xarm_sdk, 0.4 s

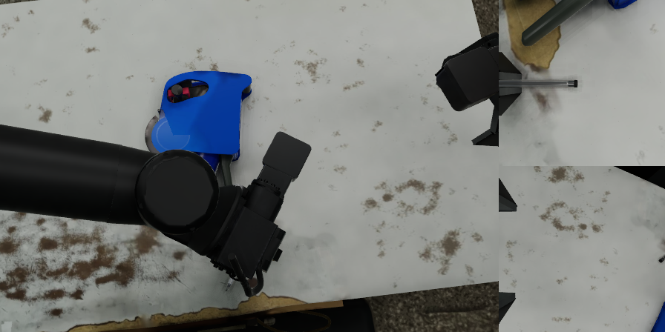R 351 -277 140, -6 20 -98, 95 31 0, 78. L 227 14 15, 0 -1 -100, -56 -83 0, 7. Camera 156 22 758, 24 -3 -97, -13 -99 0
right.set_servo_cartesian([350.6, -276.5, 140.2, 179.9, -11.9, 108.3])
right.set_gripper_position(626)
left.set_servo_cartesian([227.2, 14.3, 14.6, 179.8, -0.3, -34.2])
left.set_gripper_position(59)

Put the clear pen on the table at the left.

right.set_servo_cartesian([345.3, -228.1, 138.9, 179.9, -8.6, 115.8])
right.set_gripper_position(618)
left.set_servo_cartesian([228.7, 16.7, 66.5, 179.8, -0.3, -34.1])
left.set_gripper_position(0)
